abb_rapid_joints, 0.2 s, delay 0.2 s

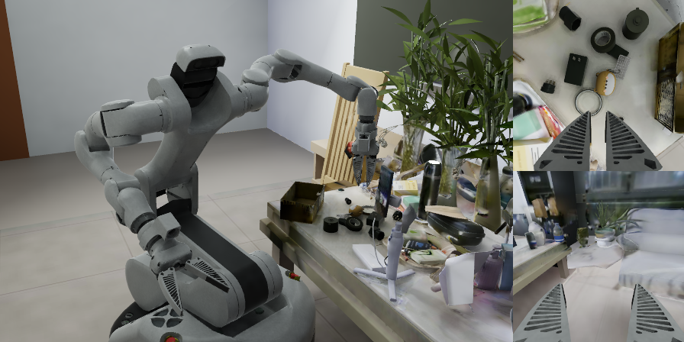R joints -126 9 8 -163 2 -18 10, 336 -267 174, 93 -2 -38, -2 -100 0, 119. L joints 160 52 -84 -88 -11 -13 -67, 69 711 120, 4 -2 -100, -87 -50 -3, 25. Base. Camera 1147 -859 846, -69 64 -34, 68 73 0
T_ROB_R: MoveAbsJ [-126.3,9.0,7.8,-162.5,1.8,-18.0,10.4], vmax, fine, tool0;
T_ROB_R: g_MoveTo 119.1;
T_ROB_L: MoveAbsJ [160.0,52.3,-84.2,-87.6,-11.1,-13.4,-67.4], vmax, fine, tool0;
T_ROB_L: g_MoveTo 25.4;
Set_base [0.0,0.0,0.0];

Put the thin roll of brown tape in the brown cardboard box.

T_ROB_L: MoveAbsJ [160.3,53.7,-84.1,-85.3,-10.1,-14.8,-67.5], vmax, fine, tool0;
T_ROB_L: g_MoveTo 26.2;
Set_base [-0.1,0.0,0.0];
